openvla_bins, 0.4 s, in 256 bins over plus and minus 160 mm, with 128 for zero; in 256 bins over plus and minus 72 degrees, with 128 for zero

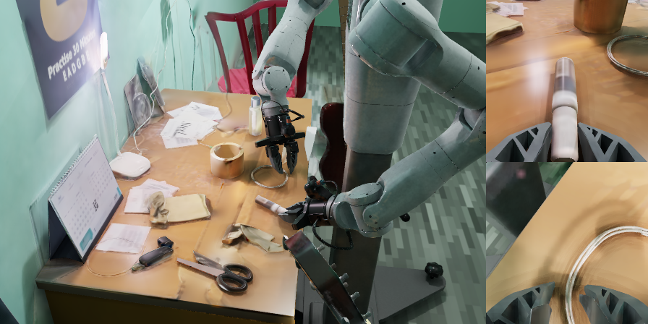R 120 22 1468, 18 98 12, -93 21 -31, 26. L 108 129 1304, -66 9 74, 65 -41 63, 19. Camera 831, 0 -84 -55

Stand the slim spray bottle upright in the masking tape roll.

123 98 125 128 128 128 86 101 99 111 120 130 135 17
